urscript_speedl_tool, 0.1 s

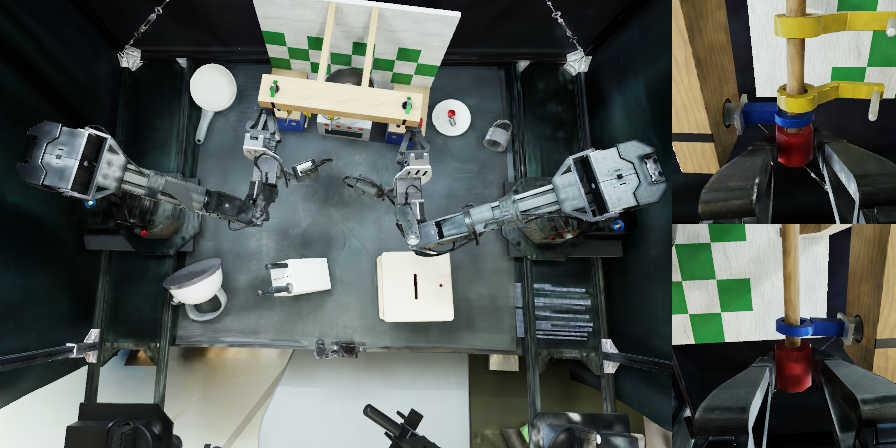R 138 754 325, -5 -1 100, 0 -100 -1, 23. L -140 753 370, 15 -11 98, 4 99 10, 23. Camera 1029, -1 98 18, 100 1 0

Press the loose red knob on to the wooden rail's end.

speedl(in_tool([0.003, -0.007, 0.003, 0.00, 0.00, 0.00]), a=5) # right
rq_move(255) # right
speedl(in_tool([0.004, -0.002, 0.004, 0.00, 0.00, 0.00]), a=5) # left
rq_move(255) # left
